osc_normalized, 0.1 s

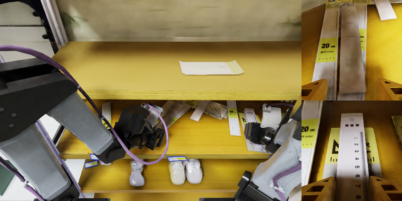R 268 -374 20, 81 -14 -58, -18 -98 -1, 34. L 261 -9 36, 69 -51 -51, -59 -81 -1, 51. Camera -155 6 526, 76 1 -65, 0 -100 -1

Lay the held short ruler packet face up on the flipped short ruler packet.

[0.000, -0.001, 0.004, -0.005, -0.004, 0.010, 0.44, 0.000, 0.000, 0.000, 0.000, 0.000, 0.000, -0.07]
